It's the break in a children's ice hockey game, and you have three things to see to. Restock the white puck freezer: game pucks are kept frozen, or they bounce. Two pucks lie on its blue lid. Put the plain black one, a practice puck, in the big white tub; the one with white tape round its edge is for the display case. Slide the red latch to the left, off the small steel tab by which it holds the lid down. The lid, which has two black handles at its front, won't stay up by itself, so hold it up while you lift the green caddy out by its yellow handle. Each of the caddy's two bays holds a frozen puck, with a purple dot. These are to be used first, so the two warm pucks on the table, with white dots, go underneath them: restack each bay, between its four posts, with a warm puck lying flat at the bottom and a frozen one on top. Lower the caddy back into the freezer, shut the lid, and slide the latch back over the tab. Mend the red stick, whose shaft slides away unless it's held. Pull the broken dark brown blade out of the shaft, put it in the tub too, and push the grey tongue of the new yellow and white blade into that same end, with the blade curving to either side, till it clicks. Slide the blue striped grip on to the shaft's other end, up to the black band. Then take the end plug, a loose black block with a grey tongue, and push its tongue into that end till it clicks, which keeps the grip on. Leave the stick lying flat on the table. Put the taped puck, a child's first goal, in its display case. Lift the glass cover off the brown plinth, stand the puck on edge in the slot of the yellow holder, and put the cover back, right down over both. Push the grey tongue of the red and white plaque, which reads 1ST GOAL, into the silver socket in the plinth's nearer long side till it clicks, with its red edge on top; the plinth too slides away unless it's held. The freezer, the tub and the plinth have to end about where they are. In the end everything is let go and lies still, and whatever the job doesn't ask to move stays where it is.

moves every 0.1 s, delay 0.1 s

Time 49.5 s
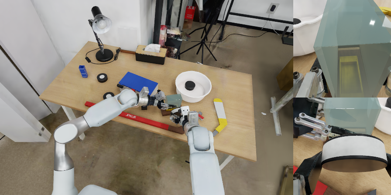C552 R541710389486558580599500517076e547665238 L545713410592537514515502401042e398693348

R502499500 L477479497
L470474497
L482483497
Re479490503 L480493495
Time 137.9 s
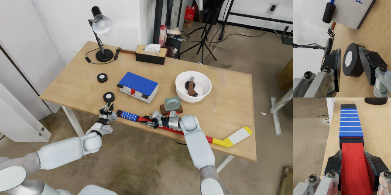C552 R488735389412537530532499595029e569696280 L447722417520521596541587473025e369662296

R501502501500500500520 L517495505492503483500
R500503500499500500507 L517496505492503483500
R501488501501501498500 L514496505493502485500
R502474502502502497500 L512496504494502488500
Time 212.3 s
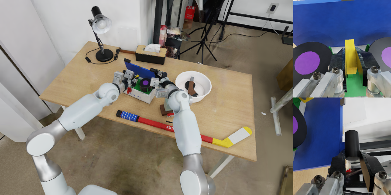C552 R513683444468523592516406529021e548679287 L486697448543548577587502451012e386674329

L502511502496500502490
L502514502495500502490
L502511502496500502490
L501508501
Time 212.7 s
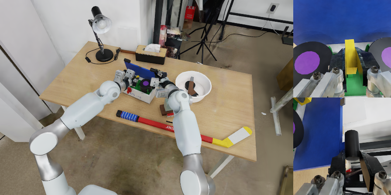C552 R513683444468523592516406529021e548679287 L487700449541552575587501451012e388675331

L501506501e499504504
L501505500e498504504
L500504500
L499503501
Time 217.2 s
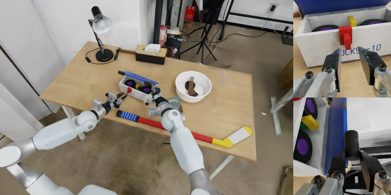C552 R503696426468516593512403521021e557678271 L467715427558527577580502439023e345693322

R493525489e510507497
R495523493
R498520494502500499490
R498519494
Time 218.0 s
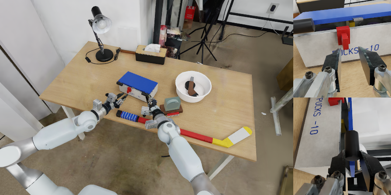C552 R500712421467515593510402520021e562681270 L467715427558526577579502439023e345693322

R502504500
R502503500502501499490
R502502500
R502502500
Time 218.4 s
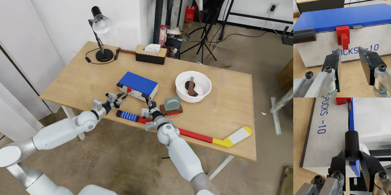C552 R500715421467515593510402519021e562682271 L467715427558526577579502439023e345693322

R503501500
R503501501501500500523
R502500501501500500523
R503500500501500500520
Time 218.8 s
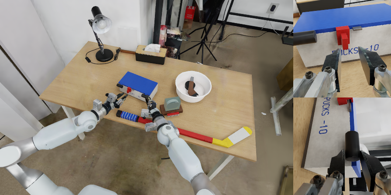C552 R499716421466514593510402519036e562682271 L467715427558526577579502439023e345693322

R505496501501501499506
R505496501
R506496501
R505497501
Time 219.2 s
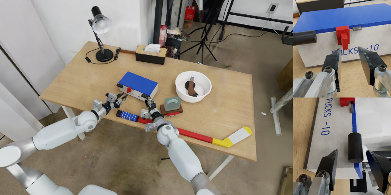C552 R499716421466514593509402518042e562682271 L467715427558526577579502439023e345693322

R504498501
R503498501
R501498500
R501499500
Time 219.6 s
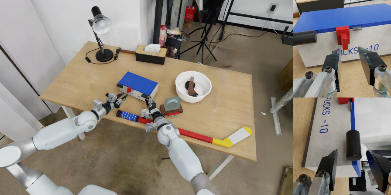C552 R500716421467514593509402518042e562682271 L467715427558526577579502439023e345693322

hold
hold
hold
R504497486500500500529 L505502508
R509493473500500500529 L511505517
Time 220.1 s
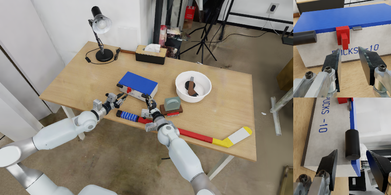C552 R501715419467514593509402517049e563682269 L468715427559526577579502439023e347693323

R507494476500500500520 L508505517
R506496475500500500506 L507502513
R509496469 L509502512
R508495475 L506502511
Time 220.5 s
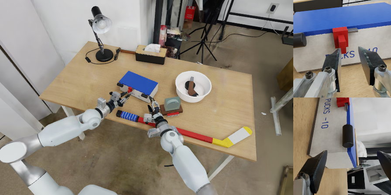C552 R505712408467513594509402517070e567683259 L474716431559526576579502438023e351692326

R506495475 L505502505
R500500500 L500500500500500500500
R500500500 L500500500
R499503499 L497498502
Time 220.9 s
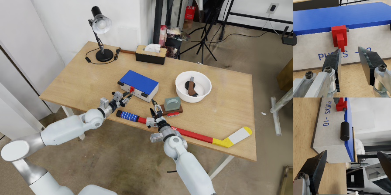C552 R507711405468513594509402517070e570685253 L475717431560527576578502438023e352691327

R500500495 L499498503
R499502499 L498500502
L498500502
L498500502
L493499503500493499506
L488498504500487499506
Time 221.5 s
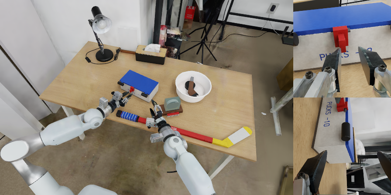C552 R507711404467513594509402517070e570685253 L473716433556526578581502441025e353690327

L498499500500493500505
L505497500
L503499505
L503499507
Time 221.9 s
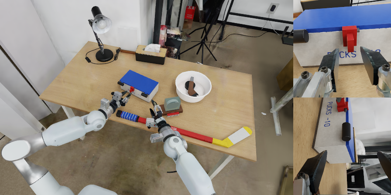C552 R507711404467513594509402517070e570685253 L473716433552526582584502446029e355689327

L504499507
L503498505
L502499505
L503499506
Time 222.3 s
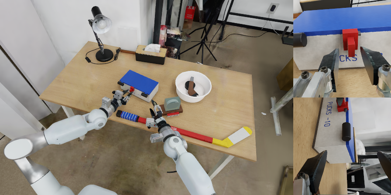C552 R507711404467513594509402517070e570685253 L474716435551526582584502446029e357689328

L502500504500500500470
L501499502500500500470
L500499501500499500480
L500499501500499500492
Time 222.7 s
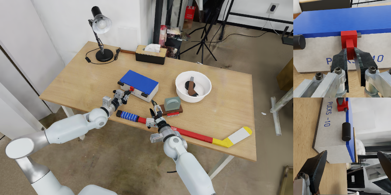C552 R507711404467513594509402517070e570685253 L475716436552526582584502446009e358688329

L499499501500500500492
L499499501500500500492
L499499501
L498499502
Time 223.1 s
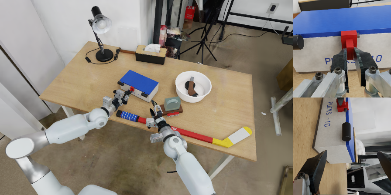C552 R507711404467513594509402517070e570685253 L475716436552527581584502446009e358688329

L498499502
L498499502
L498499502
L498499502
L498499502
L498499502
L498499502
L498499502
L498499502
L498499502
L498499502
L501499500
L504499498
L504499496
L503499495500498500492
L501499494
L502499492500498500492
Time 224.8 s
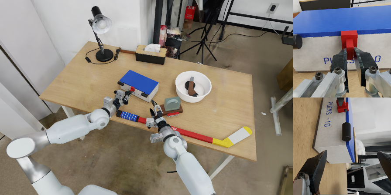C552 R507711404467513594509402517070e570685253 L476716435549527583586501449009e359687329

L502499490500497500492
L503499489
L503499491500499500522
L502499494500500500522
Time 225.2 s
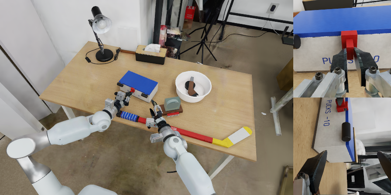C552 R507711404467513594509402517070e570685253 L476716433547527584587501451011e360686329

L502499496500501500518
L501499498500500500505
L500499499
L500498499
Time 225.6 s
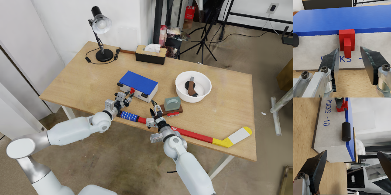C552 R507711404467513594509402517070e570685253 L476716432547527584587501451029e360686329

L501499498
L496497490
L491495482
L486489476501500500540
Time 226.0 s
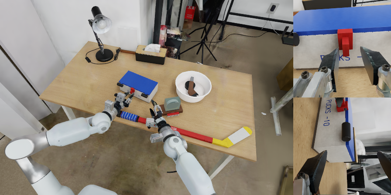C552 R507711404467513594509402517070e570685253 L475715429547527584587501451029e358686327

L487488475500500500540
L489489479500500500530
L491490483500500500511
L492492486
